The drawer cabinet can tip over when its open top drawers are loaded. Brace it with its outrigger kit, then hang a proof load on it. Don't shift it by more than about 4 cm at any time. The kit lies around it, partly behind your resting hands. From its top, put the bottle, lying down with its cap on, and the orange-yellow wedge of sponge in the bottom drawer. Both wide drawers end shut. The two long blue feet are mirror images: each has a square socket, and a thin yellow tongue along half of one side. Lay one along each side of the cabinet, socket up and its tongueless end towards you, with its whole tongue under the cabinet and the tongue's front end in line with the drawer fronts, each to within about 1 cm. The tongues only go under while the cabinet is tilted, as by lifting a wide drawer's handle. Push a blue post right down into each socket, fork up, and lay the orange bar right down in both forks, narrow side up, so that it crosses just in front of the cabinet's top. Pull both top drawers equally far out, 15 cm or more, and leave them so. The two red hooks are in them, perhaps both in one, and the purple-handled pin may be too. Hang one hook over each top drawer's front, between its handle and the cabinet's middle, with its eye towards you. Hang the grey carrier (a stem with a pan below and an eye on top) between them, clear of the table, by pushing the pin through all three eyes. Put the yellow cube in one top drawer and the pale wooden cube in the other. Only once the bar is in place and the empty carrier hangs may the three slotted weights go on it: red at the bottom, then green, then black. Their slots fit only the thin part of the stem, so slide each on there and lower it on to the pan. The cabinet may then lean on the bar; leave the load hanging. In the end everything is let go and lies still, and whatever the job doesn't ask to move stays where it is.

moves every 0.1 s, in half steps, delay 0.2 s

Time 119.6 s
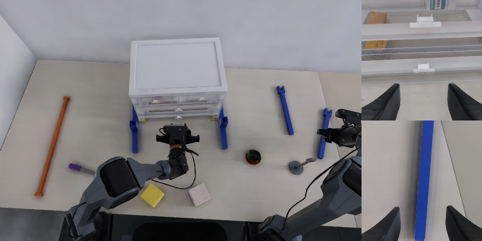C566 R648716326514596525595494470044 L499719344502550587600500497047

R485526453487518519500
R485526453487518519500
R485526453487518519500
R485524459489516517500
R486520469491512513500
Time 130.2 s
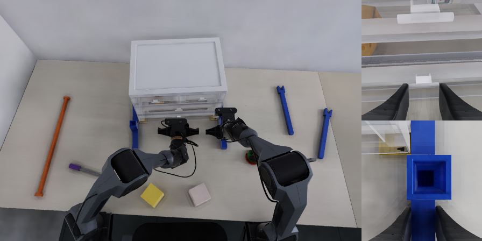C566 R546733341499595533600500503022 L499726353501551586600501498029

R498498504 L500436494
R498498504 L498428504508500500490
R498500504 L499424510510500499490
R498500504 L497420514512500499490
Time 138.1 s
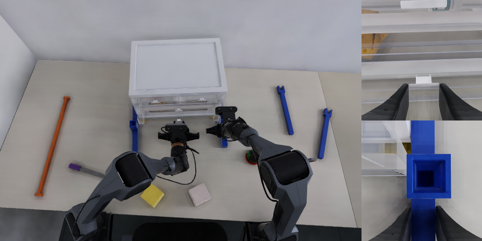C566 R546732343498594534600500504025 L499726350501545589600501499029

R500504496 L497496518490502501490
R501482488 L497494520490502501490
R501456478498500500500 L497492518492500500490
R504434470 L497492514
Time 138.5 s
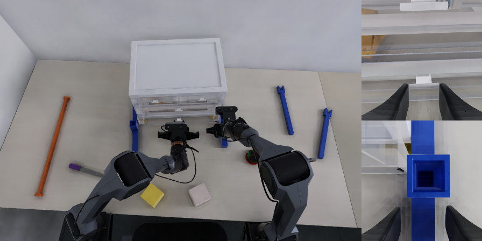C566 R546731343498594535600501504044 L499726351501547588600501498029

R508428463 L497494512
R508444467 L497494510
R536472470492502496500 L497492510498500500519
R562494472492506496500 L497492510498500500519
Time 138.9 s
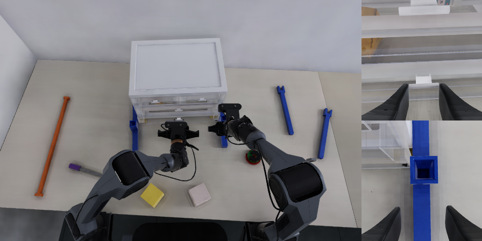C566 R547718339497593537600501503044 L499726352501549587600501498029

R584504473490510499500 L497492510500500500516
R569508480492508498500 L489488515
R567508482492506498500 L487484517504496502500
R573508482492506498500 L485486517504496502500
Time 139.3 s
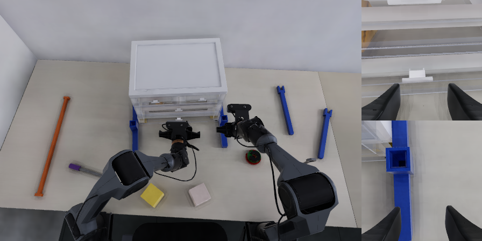C566 R557716336499594535600501499044 L501727351504551586600500495046

R587510481492508498500 L485486515504496502500
R569510482492506500500 L485486515504496502500
R569510482492506500500 L484480505504494502500
R573510482492506500500 L484472493504494502500
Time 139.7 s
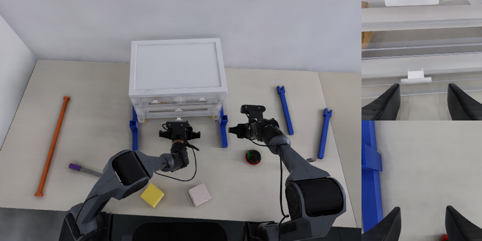C566 R569717334501594533600500494044 L501727351504551586600500495046

R585510479492508500500 L481468485504494504500
R567510480492506500500 L481470487504494504500
R565510480492506500500 L478476493504494504500
R571508480492506500500 L470482502504492506500
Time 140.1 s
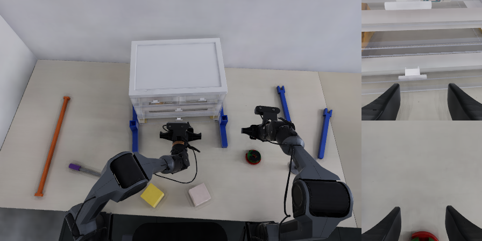C566 R581717332503595532599500489044 L503724348506551586600498494047

R583508477492508500500 L466484502504492506500
R565508482492506502500 L468484506504492506500
R565508484492506502500 L468486508504492506500
R571510486492506502500 L471486512504492506500
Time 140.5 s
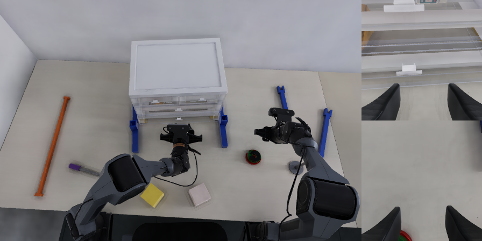C566 R592717329505595530599500484044 L503723346507551586600498493047

R583512485492508502500 L469488512504490506500
R565512486492506502500 L469490512504490506500
R565512486492506502500 L471490514504492506500
R571512486492506504500 L471488514504492506500
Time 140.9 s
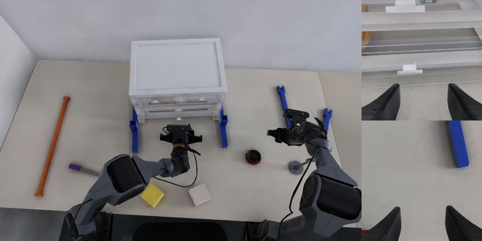C566 R604717328506596528598500479044 L503723345507551586600498494047

R583512483492508504500 L471490514504492506500
R563512486492506504500 L471490514504492506500
R563512486492506504500 L471490514504492506500
R569512486492506504500 L471490514504492506500
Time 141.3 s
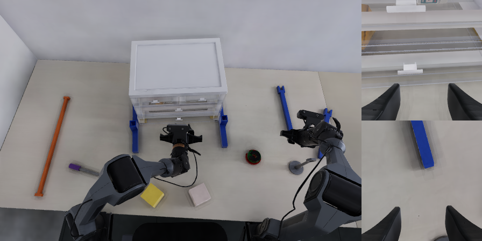C566 R616717326507596526597499474044 L503723345507551586600498494047

R583512483492508504500 L471490514504492506500
R563512486494506504500 L473490512504492506500
R561512486494506504500 L481494509502494504500
R559514486494506504500 L486496507
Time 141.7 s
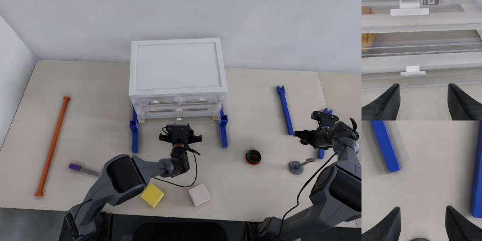C566 R628717324509597523595499470044 L501722346504550586600499495047

R563512486494506504500 L492498504
R555512485494504504500 L492498504
R535512488494502504500 L494498504
R527512490494500504500 L494500504
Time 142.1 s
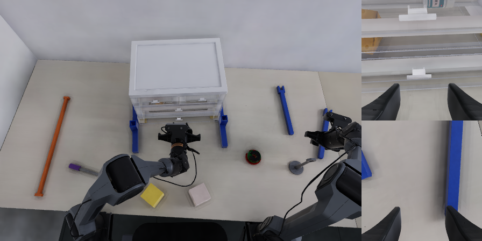C566 R638717322509597522594499465044 L500722346503550587600500496047

R526512492494500504500 L494500504
R525512490494500504500 L494498504
R523512491494500504500 L494498504
R519514491496500504500 L494498504
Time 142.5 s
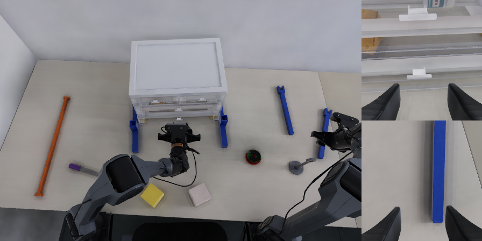C566 R642717322509597521593499464044 L500722346503550587600500496047

R519514491 L494498504
R513512491 L494500504
R513512491494500504500 L494500504
R514512493494500504500 L496500502
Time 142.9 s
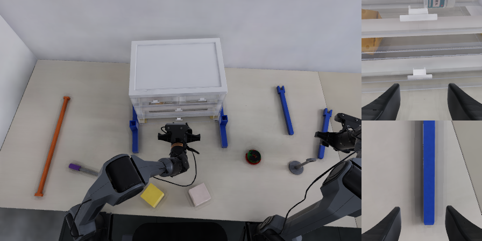C566 R645717321509597521593499463044 L500722347503550587600500496047

R510512493496500504500
R506512492
R504512492
R502512494
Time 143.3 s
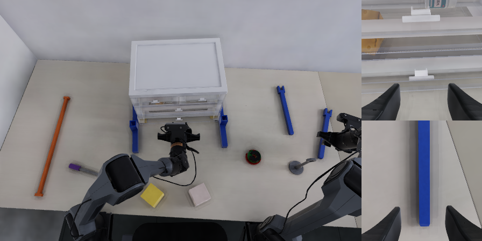C566 R647717321509597521593499462044 L500722347503550587600500497047

R502512494
R502512494
R502512494
R502512494
R502510494
R500506498
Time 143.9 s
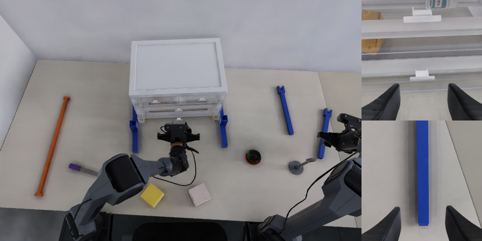C566 R647718320509598520593500462044 L499722347502550587600501497047

hold
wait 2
R502524506
R503546510
R505560514
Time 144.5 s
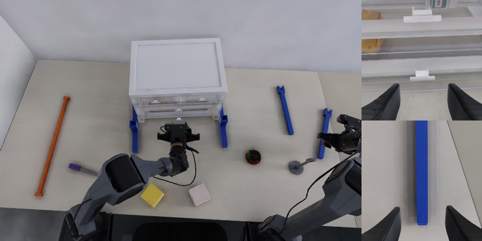C566 R647719320508598519593500463044 L499722347502550587600501497047

R505564518
R501558518
R499552516
R497540514
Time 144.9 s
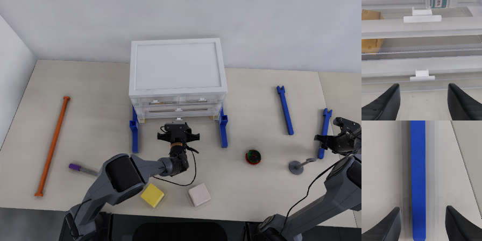C566 R649729321508598518593500462044 L499722347502550587600501497047

R497532512
R495520510
R494510508
R493504508502498500460
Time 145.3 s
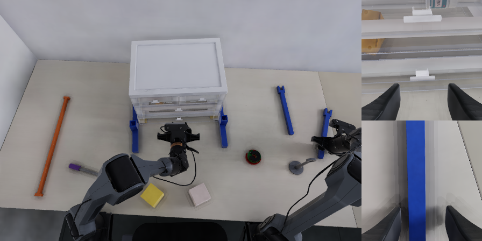C566 R650734322508598518593500462044 L499722347502550587600501497047

R493504508502498500460
R492504506502498500471
R494504506502500500485
R494504506500500500485
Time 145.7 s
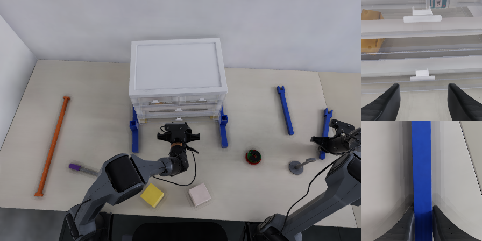C566 R649734322507598518593500463016 L499722347502550587600501497047

R494504506500500500485
R494504506
R494504506
R494504506 L501510516
R494502506 L500522534
R494478504 L501524542
R496452502 L507522542
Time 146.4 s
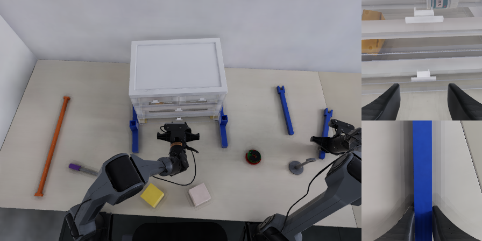C566 R649734323507598518593500463016 L498722349501550587600501498047

R476434501504494502490 L512514531
R460418502506488502490 L513510523
R456426505508486500490 L513508517
R438442502508482504490 L513508511
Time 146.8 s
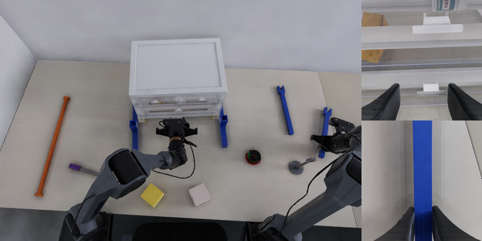C566 R646728323506598519594501465016 L497724354500549587600501499047

R426452501510480505490 L512508507
R416454499512476505490 L512506507
R438464502510482503490 L512506507
R438462502510482503490 L511498491
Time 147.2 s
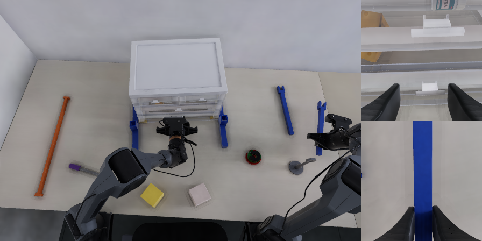C566 R636721323501597523597505475016 L498724355501549587600500499047

R432460500512482503490 L511490477
R418456499514478505490 L508484465
R436464500510482503490 L508486467
R436464500512482503490 L503478458498504498500
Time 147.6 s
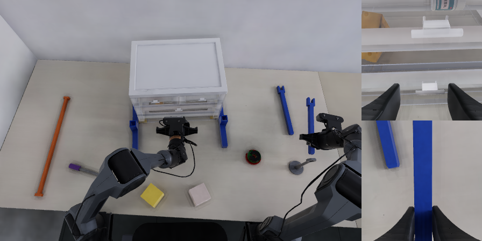C566 R625716323497596528599508485016 L498723353501550587600500498047

R430462498512480503490 L499468448498504496500
R416458497514478505490 L496460438498506494500
R436466498512482503490 L499470452500504494500
R434468498512482505490 L495466450499506490500
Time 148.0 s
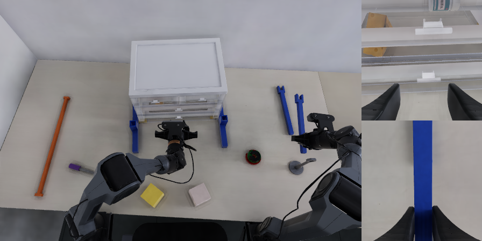C566 R614712323492594532599510496016 L497718346504550586600499496047

R428466496514480505490 L489458445497508486500
R418460495516478505490 L486448437497510482500
R434466496514482503490 L495462452497510486500
R434466496514482503490 L499464448497514484500
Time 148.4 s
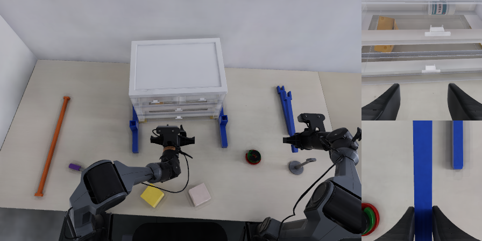C566 R604707323486592537599512507016 L493710338508550586600494494047

R428466494516480505490 L496460440495516482500
R415462491518478507490 L494452430495518480500
R436468494514482505490 L499466448497514484500
R434468494514482505490 L503466450497516484500
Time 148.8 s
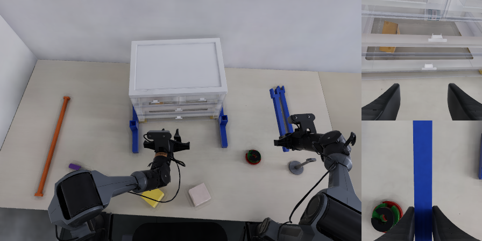C566 R592703323480589542597513518016 L490702330517549586598484489047

R427466492516480505490 L505458446497518480500
R413462489520476507490 L504446438497520476500
R433468492516482505490 L507462451497516482500
R433468492516482507490 L513460453497516482500
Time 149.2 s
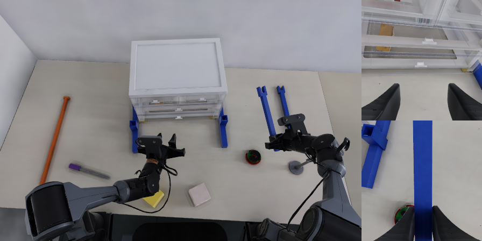C566 R581699322473585545595514530016 L489694322528546584595474483047

R427466490516480507490 L517454453497516478500
R415462487520476507490 L519444447496518474500
R435470490516482505490 L516462459497514482500
R435472488516480507490 L516462459495516480500
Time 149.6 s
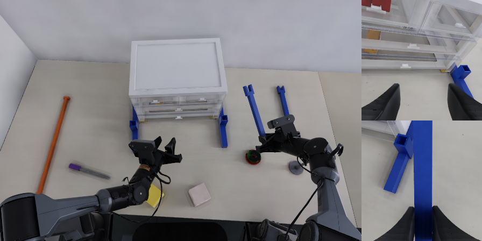C566 R570695321466580549590514541016 L489685316539541583590463476047

R427472486516478507490 L515458455495518478500
R415468483519474509490 L517446449494520474500
R411466481521474509490 L523440451494520472500
R411466481521474509490 L525436456494518472500
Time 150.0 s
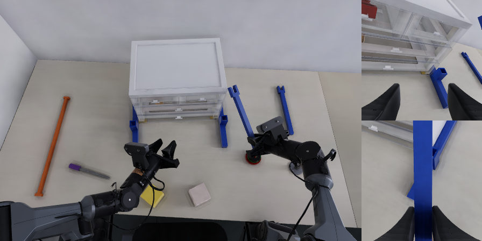C566 R559692319457576549584513553016 L490676310549535580582452470047

R415466481523474509490 L528436460494518472500
R417464481523474509490 L534434472496516474500
R419464481523474509490 L537434484497512476500
R421464481523476509490 L539438490497510478500
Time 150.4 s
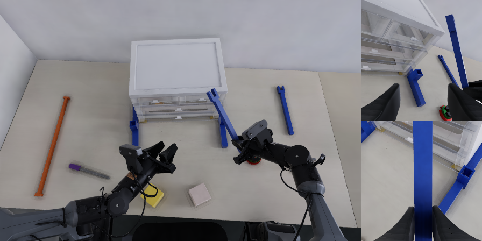C566 R544688316446569548574511567016 L492666306559528576573441465047

R423464479523476509490 L534450492497510484500
R429464478521478509490 L526464494497508488500
R437466480519480509490 L520476495500508492500
R451472485514486507490 L518480495500506494500
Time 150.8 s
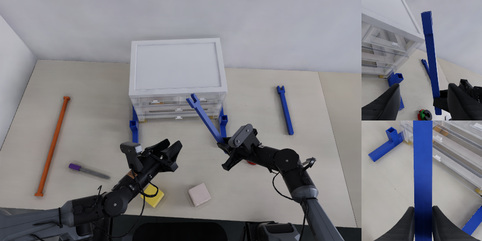C566 R531684312436562546562507578016 L496659305563523574566434464047

R461476486512488507490 L516484495500506496500
R469478488512492505490 L516486493500506496500
R473478490512492505490 L514490493
R479480491510494505490 L514490493
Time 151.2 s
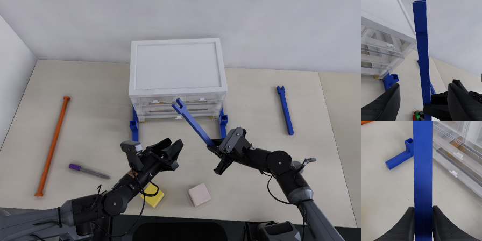C566 R523681310431558543555504583016 L496658305564522574565433464047

R482482493508494506490 L514490493
R484484493508496504490 L514490493
R484484493508496504490 L514492493
R486484493506496504490 L514492493
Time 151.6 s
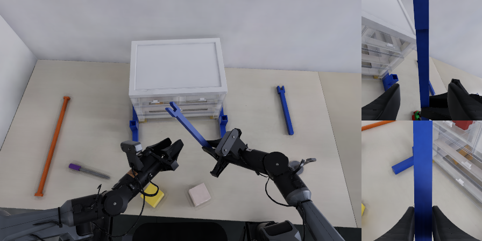C566 R520680309428555542552502586016 L496658305564522574564432464047

R490484495506498504490 L514492493
R494484496506498504490 L514492495
R498484500506500504490 L512492495
R500486500504500504490 L512492495
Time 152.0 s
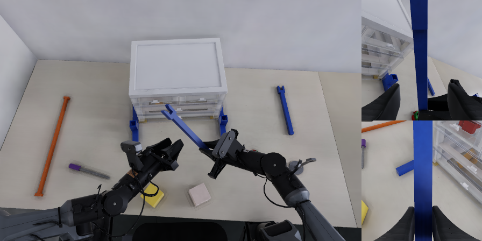C566 R518679308427555541550501587016 L496657305564522573564432464047

R500486500 L510494495
R500486500 L510494495
R500486500 L510494495
R500486502504502504490 L508494498
R500486502504502504490 L508494498
R500486502504502504490 L508494498
R500486500 L510494495
R500486500 L510494495
R500490500 L508494498
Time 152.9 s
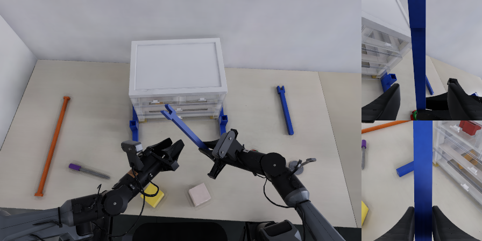C566 R518679308427554541550501587016 L496657305565522573564432464047

R500492500 L508494498
R500492500 L508494498
R502492500 L510494495
R502492500 L508494496
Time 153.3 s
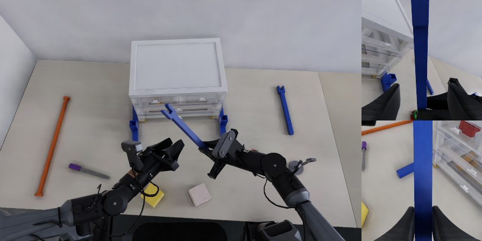C566 R517678308426553542550501587016 L497657305565522573564432464047

R502494500 L508494498
R500496500 L508494498
R500496500 L508494496
R502494500 L510494495
R502496500 L508494498
R502496500 L508494498
R502496500 L508494498
R502496500 L508494496
R502496500 L510494495
R502496500 L519498509
R502496500 L528502524
L538508538500502500500
L547514543
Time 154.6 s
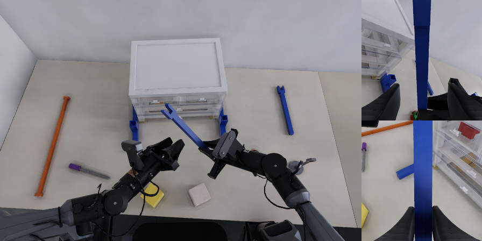C566 R517678308426553542550500587016 L497657307565521573564432463047

L547514541500502500500
L542512537
L532508526
L523506517
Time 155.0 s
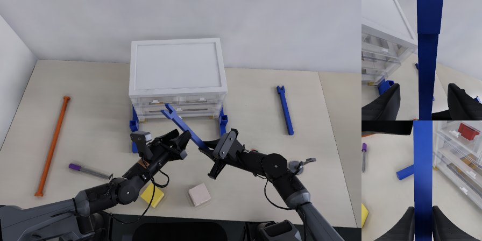C566 R517677308426553542550500587016 L503659314564521574564432464047

L516504507
L512504503
L510502501500502500460
L510502499500502500460
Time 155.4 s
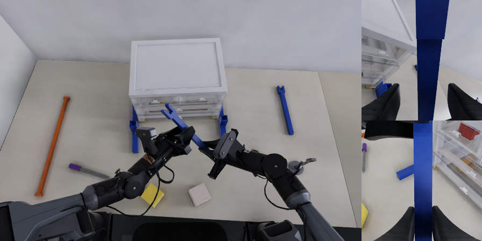C566 R517678308426553542550500587016 L505659316565521574563432464047

L510504499500502500467
L508504502500502502484
L506504502500500502484
L506504502500500502484
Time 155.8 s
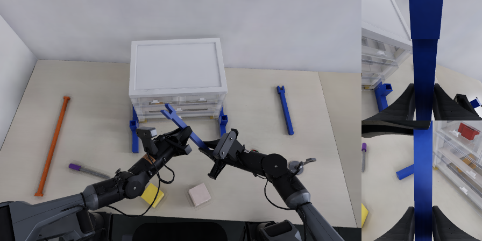C566 R517678308426553542550500587016 L505659316565520573563432463016

L506504502
L506504502
L506504502
L506504502
R500500500500500500525 L506504502
R500500500500500500525 L506504502
R500500500500500500520 L506504502
L504496502
